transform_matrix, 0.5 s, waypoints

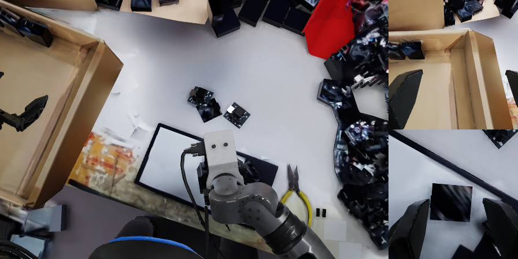R 223 -58 35, 46 10 -88, 26 -97 2, 52. L 291 271 204, 72 -34 -60, -37 -92 7, 82. Camera 129 -21 888, 18 2 -98, 10 -99 0
right matrix: 0.850 0.256 0.460 0.223 0.235 -0.967 0.102 -0.058 0.471 0.022 -0.882 0.035; gripper: 0.052
left matrix: 0.578 -0.374 0.725 0.291 -0.177 -0.925 -0.336 0.271 0.796 0.067 -0.601 0.204; gripper: 0.082

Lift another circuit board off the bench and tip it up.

right matrix: 0.619 0.712 0.332 0.290 0.625 -0.702 0.341 -0.101 0.476 -0.004 -0.880 0.065; gripper: 0.047
left matrix: 0.578 -0.374 0.725 0.291 -0.177 -0.925 -0.336 0.271 0.796 0.066 -0.601 0.204
